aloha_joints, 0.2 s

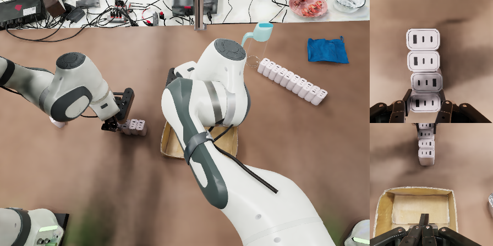R joints 121 73 -83 -108 95 109 -74, 358 58 135, 5 34 -94, 99 -14 0, 0. L joints -14 12 -14 -149 6 161 65, 387 310 41, 0 -3 -100, -99 14 0, 44. Camera 7 0 782, 46 7 -89, 4 -100 -5
[-0.238, 0.217, -0.249, -2.592, 0.110, 2.813, 1.132, 0.50, 2.111, 1.273, -1.451, -1.892, 1.658, 1.897, -1.288, 0.00]

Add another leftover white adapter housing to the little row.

[-0.225, 0.222, -0.269, -2.589, 0.074, 2.812, 1.169, 0.75, 2.111, 1.273, -1.451, -1.892, 1.658, 1.897, -1.288, 0.00]
